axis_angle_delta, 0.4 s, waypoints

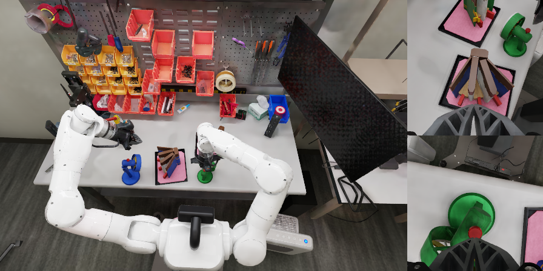R 368 -13 151, -5 1 -100, -22 98 2, 0. L 397 302 320, 22 -52 -83, -89 -45 4, 0. Camera -113 -34 1198, 54 3 -84, 7 -100 1

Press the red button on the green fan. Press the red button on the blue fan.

right position: 0.0 0.0 0.0; rotation: 0.82 0.55 -0.13 0.1
left position: -2.9 4.8 -5.8; rotation: 0.92 0.34 -0.18 23.0
